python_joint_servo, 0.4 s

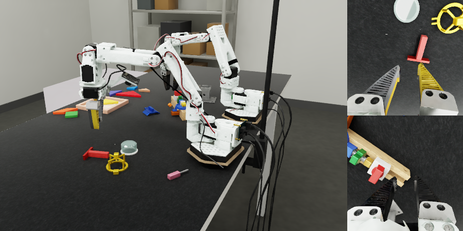R joints 12 28 -19 81 2, 245 -173 59, 0 1 -100, 97 -23 0, 17. L joints -27 33 -37 92 96, 232 220 79, 3 1 -100, -41 91 0, 19. Camera -224 738 340, 42 -84 -35, -89 -45 0
right.servo_j([0.203, 0.492, -0.323, 1.410, 0.039])
right.gripper.move(0.017)
left.servo_j([-0.479, 0.584, -0.648, 1.613, 1.673])
left.gripper.move(0.019)

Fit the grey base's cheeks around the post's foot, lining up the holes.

right.servo_j([0.369, 0.383, -0.198, 1.384, 0.870])
